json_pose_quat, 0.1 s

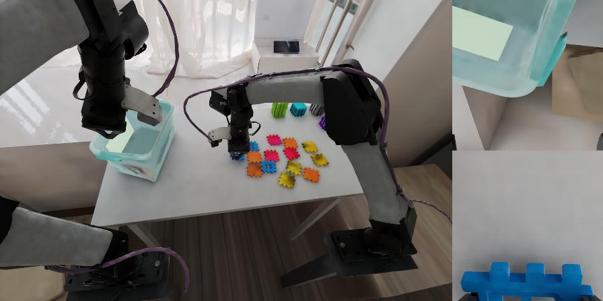R 326 -2 29, -3 -1 -100, 100 -8 -3, 43. L 246 304 257, 19 33 -92, -98 -3 -21, 62. Camera -92 103 560, 62 -10 -78, -10 -99 5
{"right": {"position": [0.326, -0.002, 0.029], "rotation": [0.004, -0.734, -0.679, 0.015], "gripper": 0.043}, "left": {"position": [0.246, 0.304, 0.257], "rotation": [0.189, -0.716, 0.670, 0.047], "gripper": 0.062}}

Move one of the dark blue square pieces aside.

{"right": {"position": [0.331, 0.002, 0.024], "rotation": [0.004, -0.736, -0.677, 0.005], "gripper": 0.028}}
